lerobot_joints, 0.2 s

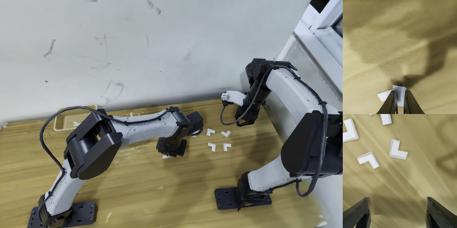R joints -7 89 73 -75 0 -64, 260 -341 139, -2 0 -100, 84 -54 -2, 56. L joints -63 128 99 -63 0 -42, 184 -60 23, -3 5 -100, -36 -93 -3, 10. Camera -79 3 729, 54 -11 -84, -10 -99 6
{"right_j1.pos": -6.6, "right_j2.pos": 88.8, "right_j3.pos": 73.0, "right_j4.pos": -75.5, "right_j5.pos": 0.1, "right_j6.pos": -64.3, "right_grip.pos": 57, "left_j1.pos": -63.5, "left_j2.pos": 128.5, "left_j3.pos": 98.6, "left_j4.pos": -63.4, "left_j5.pos": 0.1, "left_j6.pos": -42.4, "left_grip.pos": 10}

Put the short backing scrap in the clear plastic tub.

{"right_j1.pos": -6.6, "right_j2.pos": 88.8, "right_j3.pos": 73.0, "right_j4.pos": -75.5, "right_j5.pos": 0.1, "right_j6.pos": -64.3, "right_grip.pos": 57, "left_j1.pos": -58.9, "left_j2.pos": 120.6, "left_j3.pos": 95.9, "left_j4.pos": -66.5, "left_j5.pos": -2.6, "left_j6.pos": -29.1, "left_grip.pos": 6}
